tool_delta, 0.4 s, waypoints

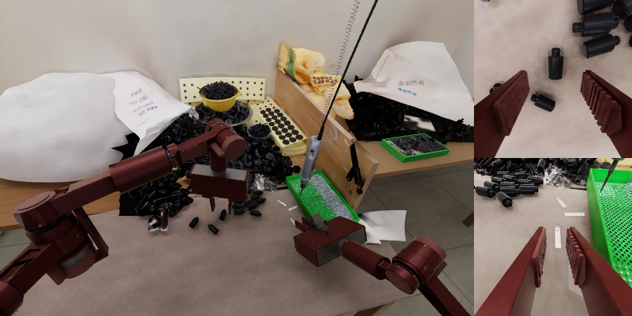R 200 597 408, -35 54 77, 91 0 41, 18. L -49 586 458, 0 100 0, 98 0 -19, 48. Base. Camera 641, 0 64 77, 100 0 0

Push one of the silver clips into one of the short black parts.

R498503503502504498501 L500500500500500500499 B500500500
